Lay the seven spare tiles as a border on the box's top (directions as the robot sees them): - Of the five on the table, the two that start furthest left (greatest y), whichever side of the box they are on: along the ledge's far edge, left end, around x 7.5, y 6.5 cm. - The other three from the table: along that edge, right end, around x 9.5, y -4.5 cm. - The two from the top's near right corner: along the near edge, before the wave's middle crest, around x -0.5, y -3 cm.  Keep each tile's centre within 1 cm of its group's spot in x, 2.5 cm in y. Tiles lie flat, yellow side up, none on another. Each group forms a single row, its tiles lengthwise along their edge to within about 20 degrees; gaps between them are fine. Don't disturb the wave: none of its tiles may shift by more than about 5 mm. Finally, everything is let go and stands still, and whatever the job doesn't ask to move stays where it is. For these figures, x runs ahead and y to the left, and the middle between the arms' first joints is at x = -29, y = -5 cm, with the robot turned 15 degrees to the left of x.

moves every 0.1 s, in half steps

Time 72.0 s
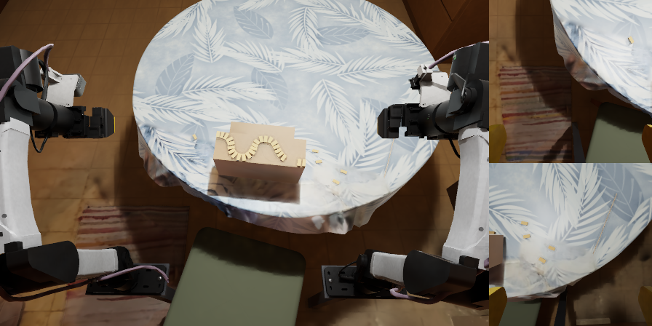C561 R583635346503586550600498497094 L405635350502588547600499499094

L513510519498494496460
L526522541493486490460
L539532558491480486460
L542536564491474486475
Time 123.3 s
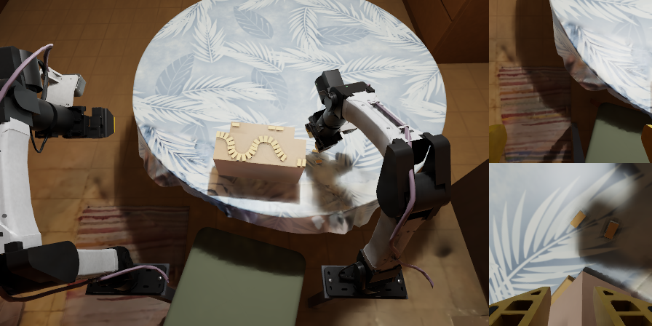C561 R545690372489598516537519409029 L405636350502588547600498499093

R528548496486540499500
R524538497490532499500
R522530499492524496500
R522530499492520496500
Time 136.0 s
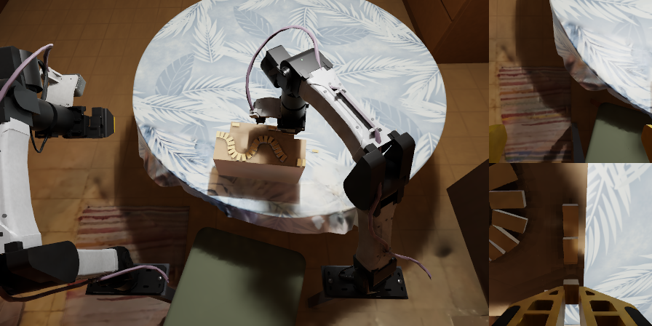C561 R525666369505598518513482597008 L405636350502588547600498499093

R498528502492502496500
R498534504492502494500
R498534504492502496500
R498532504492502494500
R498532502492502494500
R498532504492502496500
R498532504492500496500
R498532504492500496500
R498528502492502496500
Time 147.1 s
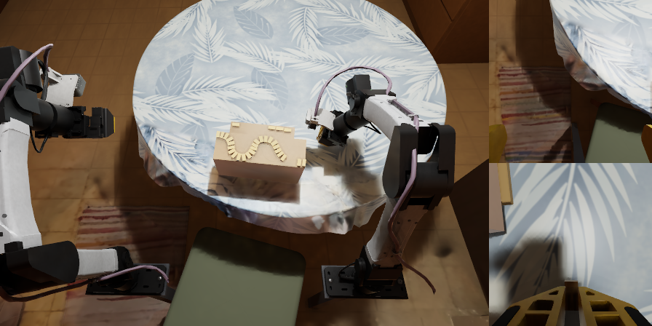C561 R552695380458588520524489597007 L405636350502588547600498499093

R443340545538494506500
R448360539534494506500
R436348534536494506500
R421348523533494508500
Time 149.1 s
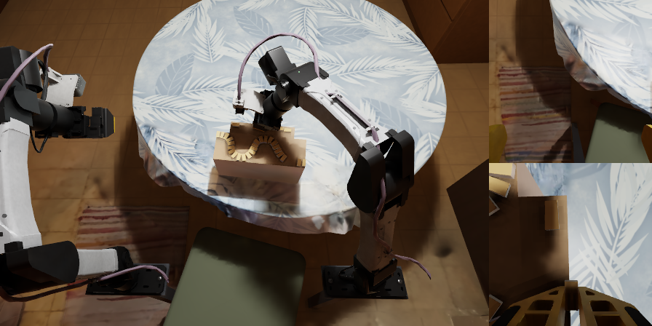C561 R501669375458588521514483598008 L405636350502588547600498499093

R457462490506496508500
R462464494506496508500
R464464494506496508500
R464466494504496508500
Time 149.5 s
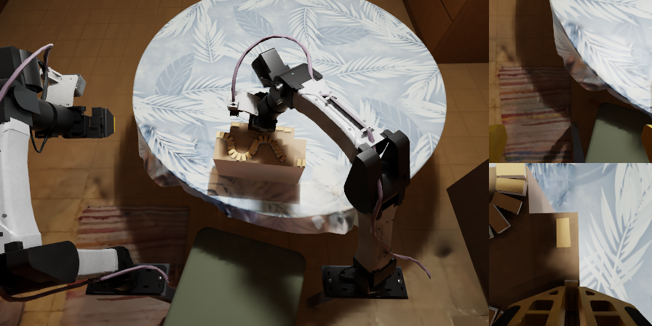C561 R498669374458588521514484598008 L405636350502588547600498499093

R464468494504496508500
R466470494504496508500
R470470494506496508500
R474470496506496508500
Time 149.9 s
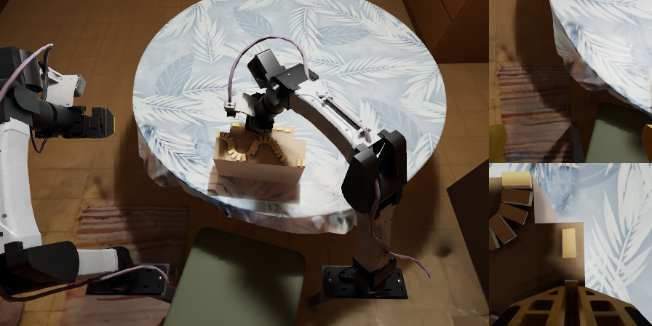C561 R497669373458589520514485598008 L405636350502588547600498499093

R476470497506496508500
R478468497506496508500
R478470497506496508500
R478470497506496508500
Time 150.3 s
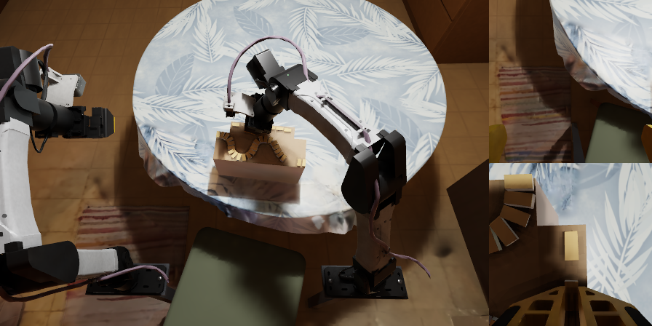C561 R496670373458589520514485598008 L405636350502588547600498499093

R480470499506496508500
R486468505506498508500
R492472504504498508500
R496482502
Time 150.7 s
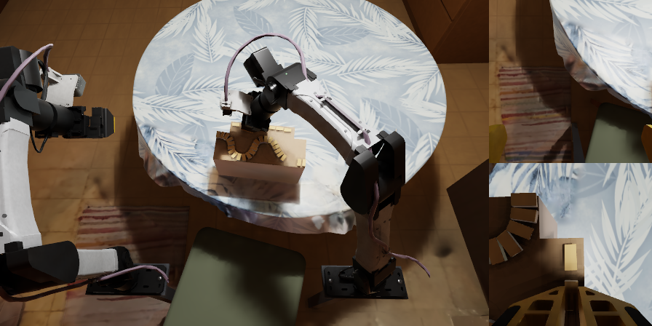C561 R494667373456587521513483598008 L405636350502588547600498499093

R498490498
R500492500
R500492500
R502492500
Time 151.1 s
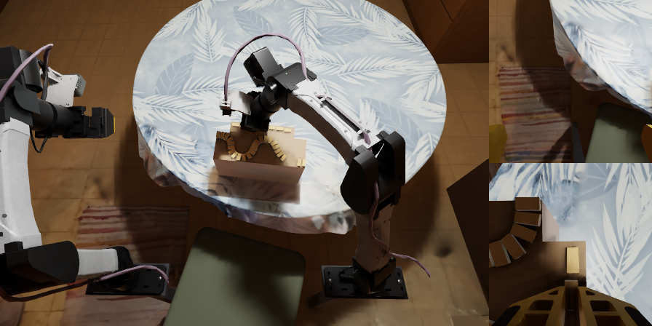C561 R493667373455587521513484598008 L405636350502588547600498499093

R502492500
R502494500
R502494500
R500494500
R500494500
R500494500
R502494500
R502494500
R500494500
R500494500
R500496500
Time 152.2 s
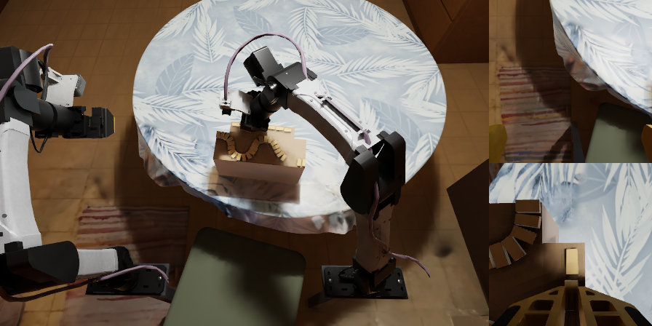C561 R493666373455587521513483598008 L405636350502588547600498499093

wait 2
R504504500500500498500
R504510502498500496500
R504510502
R502516502
R502524502496500494500
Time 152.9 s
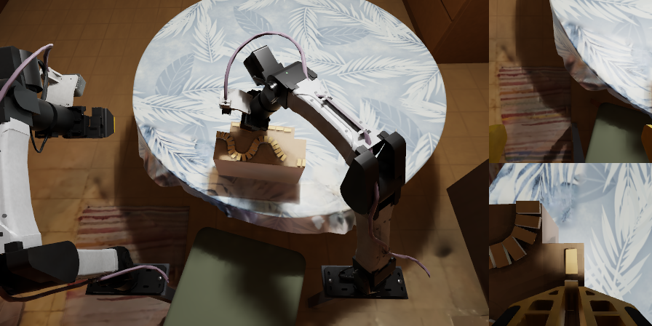C561 R493666373455587521513483598008 L405636350502588547600498499093

R502532502494500494500
R502532502494500494500
R502530502494500494500
R502530502494500494500
R502530502494500494500
R500530502494500494500
R502530502494500494500
R500530502494500494500
R500526502496500494500
R500518502
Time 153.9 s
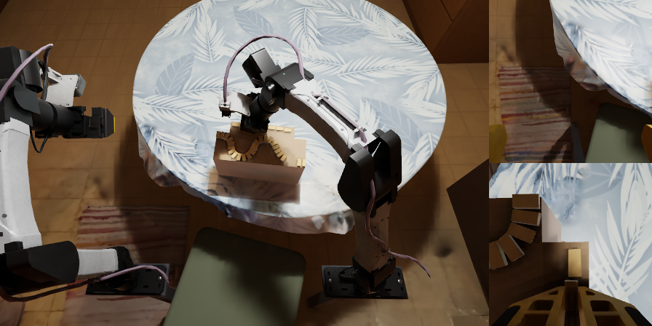C561 R493669373456588519512486598008 L405636350502588547600498499093

R502506502
hold
hold
R500500500500500500510
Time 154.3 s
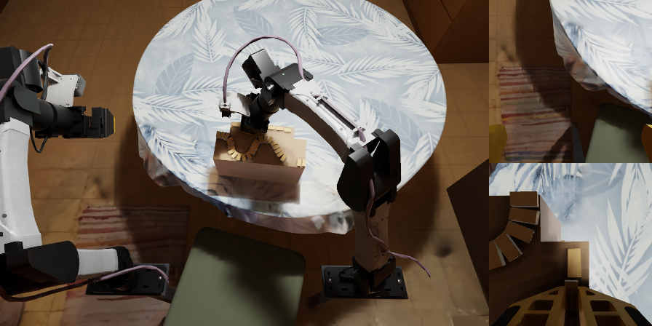C561 R493670373457588518512486598008 L405636350502588547600498499093

R500500500500500500510
R500500500500500500506
hold
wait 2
R502474496506500504506
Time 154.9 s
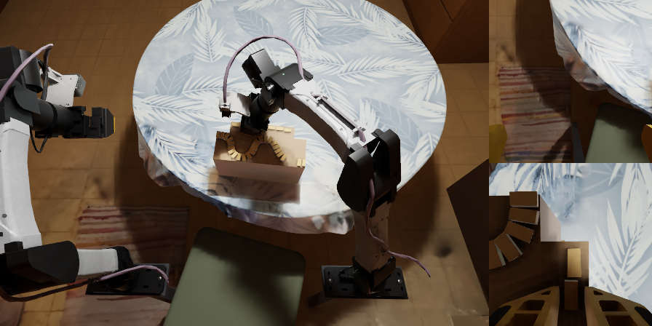C561 R493670373457588518512485598018 L405636350502588547600498499093

R504448494510500507506
R507428490515500509500
R509406487519500513500
R528408464517500511500
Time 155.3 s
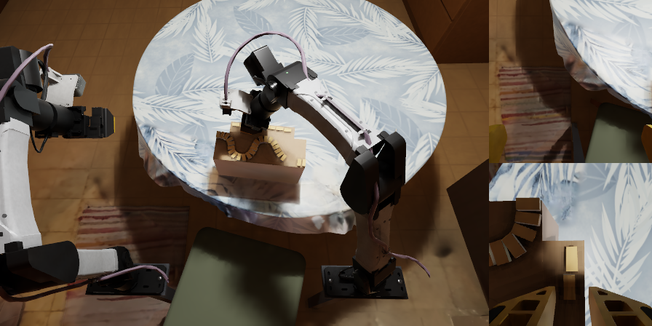C561 R494664372455586522513482598022 L405636350502588547600498499093

R543422443510500505500
R543452445
R551472445502502496509
R561486442502504492509
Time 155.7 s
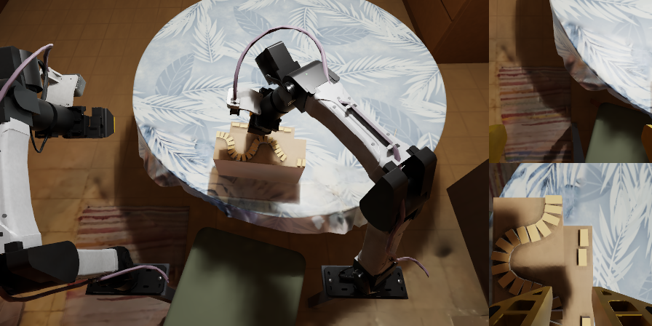C561 R498655366453585525513478597027 L405636350502588547600498499093

R567486440502504492500
R575478441506504492500
R581480443507506490500
R579488447507506490500
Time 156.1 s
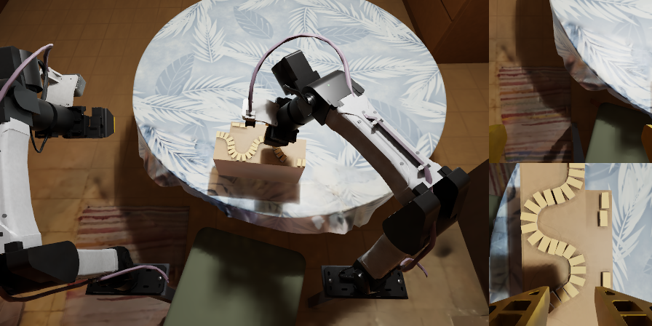C561 R510653356458587527513476596031 L405636350502588547600498499093

R581498449507508486500
R585508451507508484500
R583512453505508482500
R584526459503508478500
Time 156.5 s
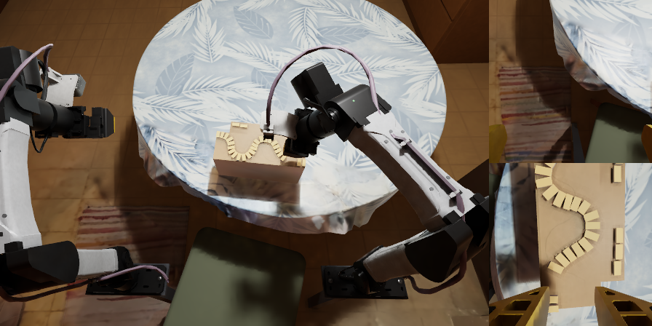C561 R520653349465589531514473595031 L405636350502588547600498499093

R576536467501508476500
R570544472499506476500
R555534479499506482500
R541534486495504484500
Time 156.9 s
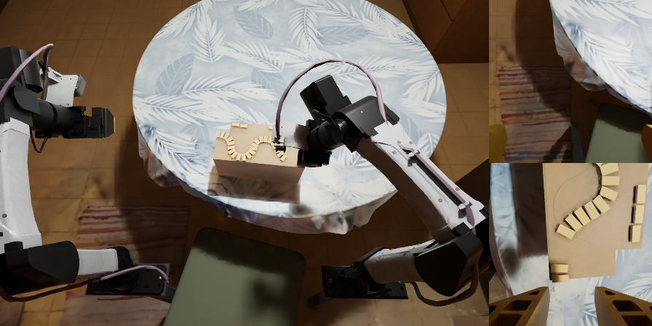C561 R529658345476592531513471595031 L405636350502588547600498499093

R529534490493504486500
R526538492491502488500
R522540495489502489500
R520540495489502489500
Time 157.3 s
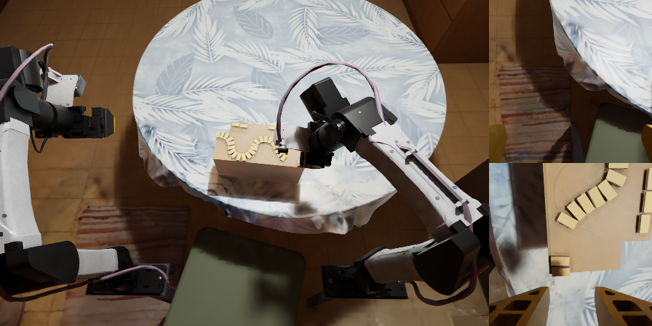C561 R532661345481594530512472595031 L405636350502588547600498499093

R518540493489502489500
R520538493489502491500
R518536493489504491500
R518536493489504491500
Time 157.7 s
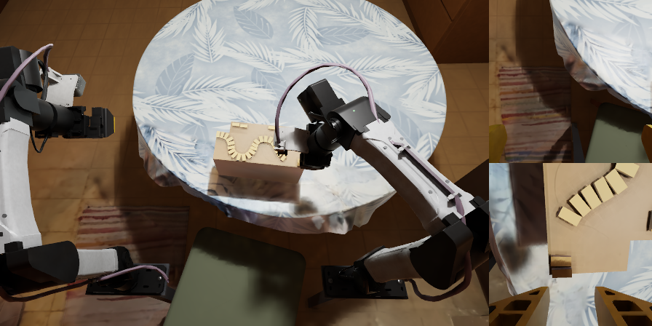C561 R532664346484595527512475596031 L405636350502588547600498499093

R516530491492502492500
R515526489492502494500
R513520489494502494500
R513520489494502496500
R513520489494502496500
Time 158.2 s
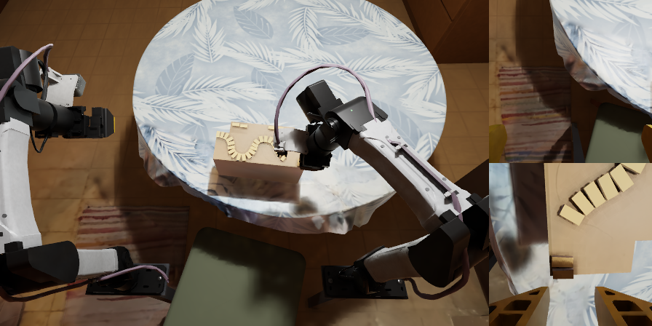C561 R533665346485595526511476596031 L405636350502588547600498499093

R513520489494502496500
R510512493
R506506496
R504502498
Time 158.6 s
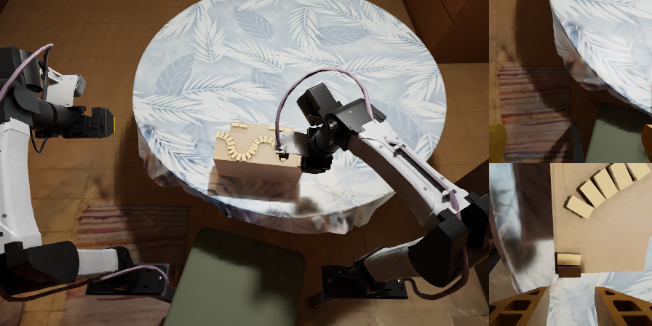C561 R534667345486596524512478597031 L405636350502588547600498499093

hold
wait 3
R500510502496504498500
R500518504494506498500
R500522506492508498500
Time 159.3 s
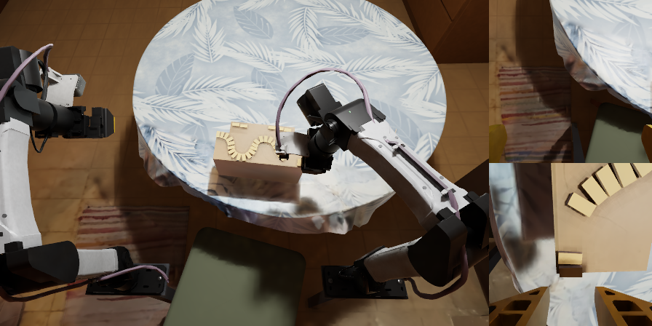C561 R534668344487597522512479597031 L405636350502588547600498499093

R498526506492506496500
R498526506492506496500
R496526504492506496500
R496524504492504496500
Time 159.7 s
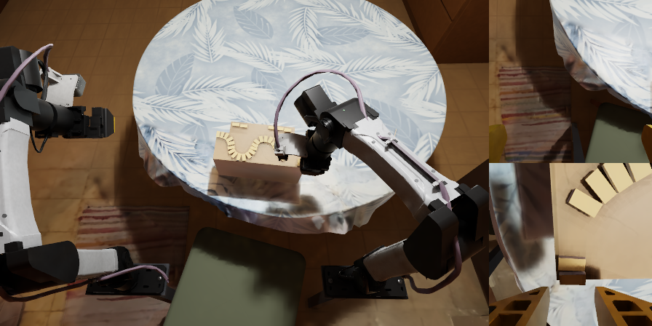C561 R535671345489598519512482598031 L405636350502588547600498499093

R496524504492504496500
R496522504492504496500
R496516504494504498500
R496510504
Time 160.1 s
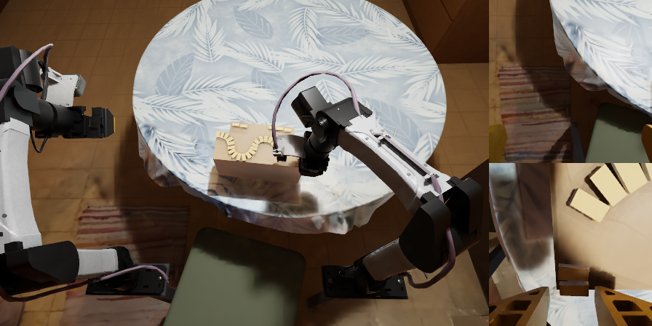C561 R534674345491598516512485598031 L405636350502588547600498499093

R496506502
R496506504
R498506504
R498504502
R498504504
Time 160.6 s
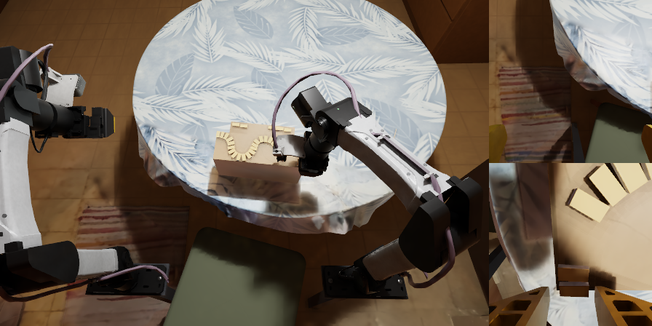C561 R534674345491598516513486598031 L405636350502588547600498499093

R498504504
R498504504500502500483
R498504504500502500483
R496504502498500500491
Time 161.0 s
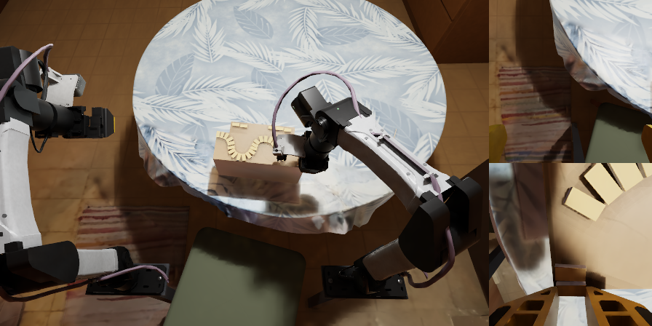C561 R535674345492598516514485598017 L405636350502588547600498499093

R496504500
R496504500
R496504500
R498478496508500506507
R500452494517500509500
R503432490523500515500
R505414486529498516500
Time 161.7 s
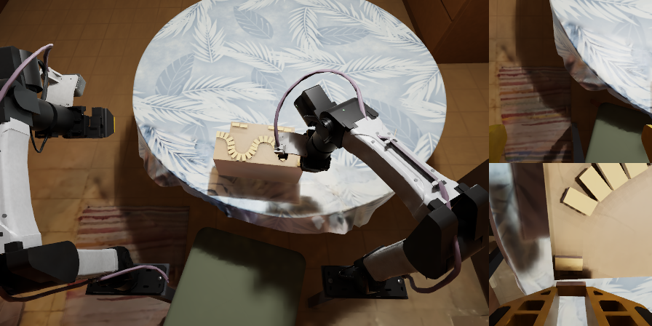C561 R535670345489597522515480597017 L405636350502588547600498499093

R497430488525510517500
R492454494515522513500
R484476499509534514500
R478482503507542514500
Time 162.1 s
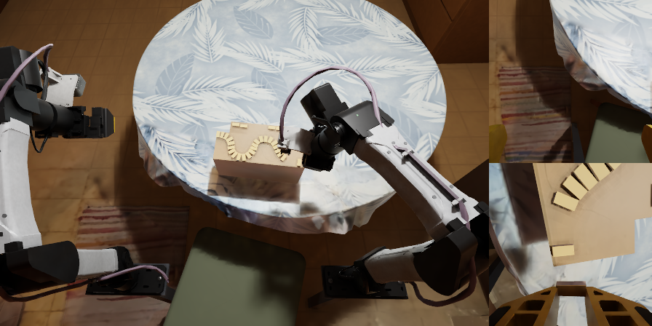C561 R535665344486595528525476594017 L405636350502588547600498499093

R474484506507546516500
R474486506505550516500
R474490508505552516500
R473492510505552516500
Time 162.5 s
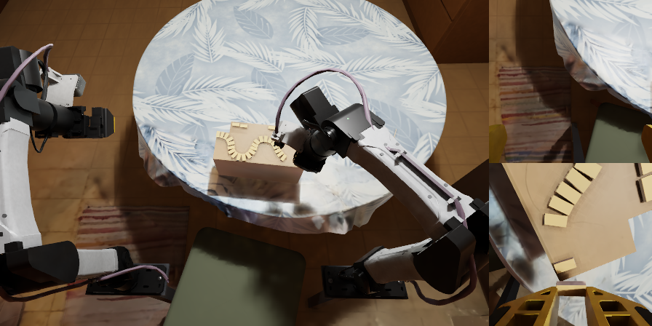C561 R531665345489594532550478584017 L405636350502588547600498499093

R471490510505552516500
R471488510507552518500
R469484512509552517500
R469482512509552519500
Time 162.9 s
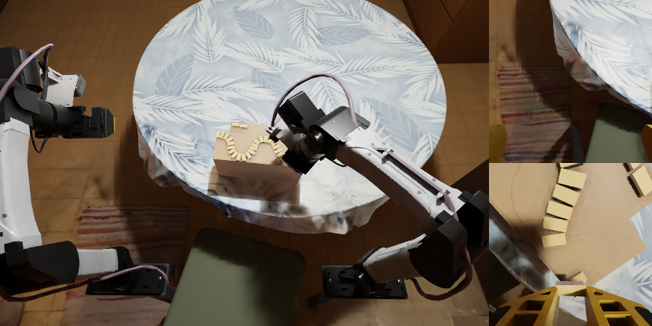C561 R528667345492594534568481571017 L405636350502588547600498499093

R469482512511552519500
R467478514513552521500
R467476512513552521500
R467478512513552521500
